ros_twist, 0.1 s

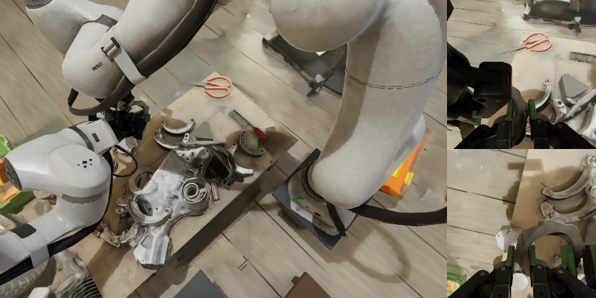R 575 -7 170, 0 0 -100, -96 -28 0, 22. L 506 -28 169, 22 -79 -57, -96 -27 0, 23. Camera 76 42 767, 28 -27 -92, -69 -72 0

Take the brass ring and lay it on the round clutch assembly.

right_twist: {linear: {x: 0.000, y: 0.000, z: 0.000}, angular: {x: 0.00, y: 0.00, z: 0.00}}
right_gripper: {position: 0.042}
left_twist: {linear: {x: 0.004, y: 0.004, z: -0.003}, angular: {x: 0.00, y: 0.00, z: 0.00}}
left_gripper: {position: 0.000}
